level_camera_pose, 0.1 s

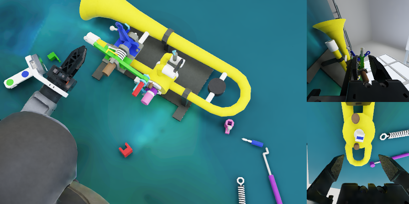R 232 898 14, 2 100 3, 15 -3 99, 81. L -165 799 434, 58 -21 79, 5 -96 -29, 25. Camera 949, 0 93 36, 100 0 0
R558725253502600503515497599081 L459700359558479579505404471025

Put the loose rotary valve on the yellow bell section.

R558730252502600500515500599082
